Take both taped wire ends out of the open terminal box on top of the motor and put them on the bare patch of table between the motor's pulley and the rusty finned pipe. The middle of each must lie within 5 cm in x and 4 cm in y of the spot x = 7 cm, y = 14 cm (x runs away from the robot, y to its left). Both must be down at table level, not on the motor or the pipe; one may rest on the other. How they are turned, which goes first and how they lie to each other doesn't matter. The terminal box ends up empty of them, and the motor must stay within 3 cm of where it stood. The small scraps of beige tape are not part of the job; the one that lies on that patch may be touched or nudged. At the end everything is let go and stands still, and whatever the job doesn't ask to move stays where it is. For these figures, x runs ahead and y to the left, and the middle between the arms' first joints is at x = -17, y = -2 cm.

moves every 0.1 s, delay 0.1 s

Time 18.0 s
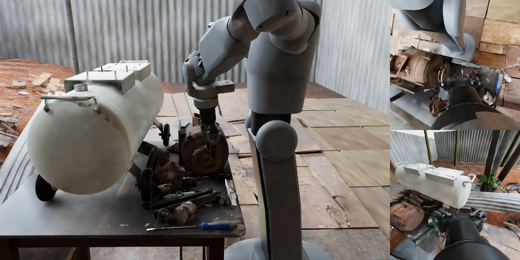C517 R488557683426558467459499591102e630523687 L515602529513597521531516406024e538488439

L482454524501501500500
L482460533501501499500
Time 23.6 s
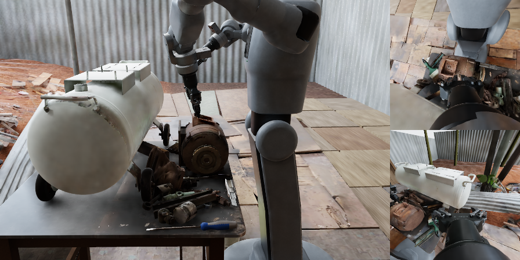C517 R488557683426558467459499591102e630523687 L504587573520595525530518406014e503476474

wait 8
L499499485499500501490
L497499470
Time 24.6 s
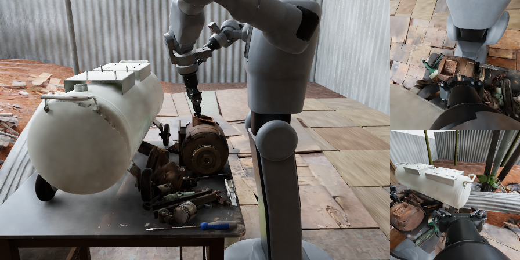C517 R488557683426558467459499591102e630523687 L505587571520595524529518406014e505476471

L496500463499499502490
L498500477
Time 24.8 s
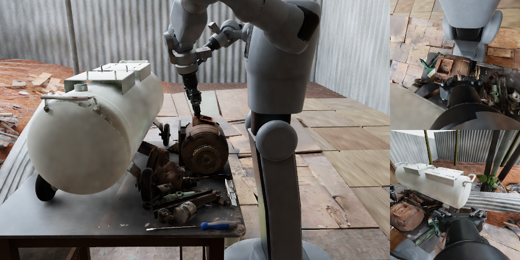C517 R488557683426558467459499591102e630523687 L504587566519595524529518406014e507476468

L502502478
L502505469499499502490
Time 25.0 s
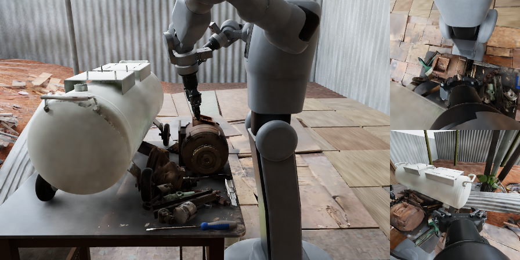C517 R488557683426558467459499591102e630523687 L504586561518596524529518406014e511476463

L502507463
L504504478
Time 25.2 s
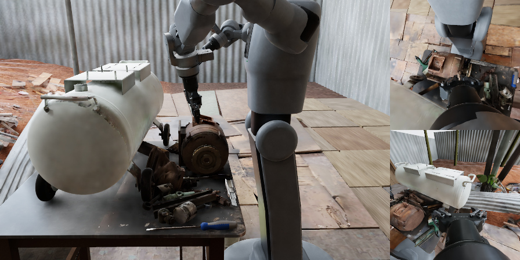C517 R488557683426558467459499591102e630523687 L504588552516596523530518406014e516477457

L503511481499499501490
L503518475
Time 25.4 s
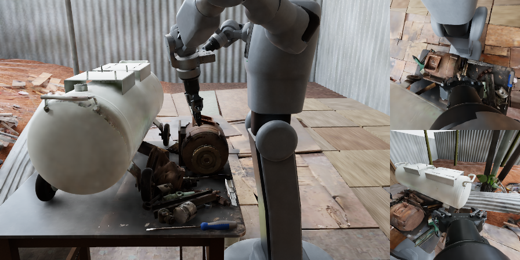C517 R488557683426558467459499591102e630523687 L504589549515596522529517406014e520479453

L507522471499499501490
L505514484
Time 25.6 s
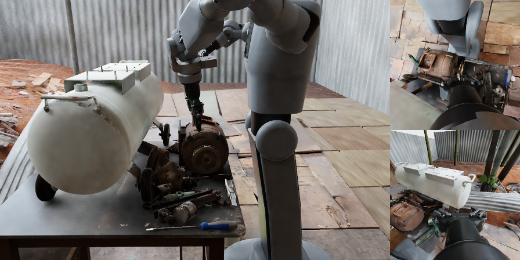C517 R488557683426558467459499591102e630523687 L505594542513597521530517406014e523481450

L505518490
L502528487500500502490
